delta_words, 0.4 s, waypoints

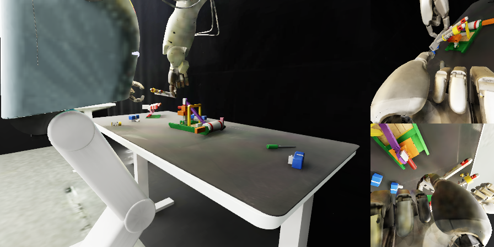R -54 48 971, -6 99 -13, -37 -14 -92, 12, tips -33 -86 197, -30 -102 197, -18 -75 101, 2 -78 93, 20 -85 82. L -217 32 993, 100 2 -3, -3 98 -20, 28, tips -46 82 195, -45 118 196, -21 77 100, 0 79 94, 18 86 83. Camera 200, 0 19 98, 100 0 0

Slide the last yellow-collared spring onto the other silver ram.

R tipaway 0 close 12t500500500i500500500r500500500 L left 10 down 45 near 36 tipnear 21 ccw 5 tipleft 7 open 3t500501500i500499500
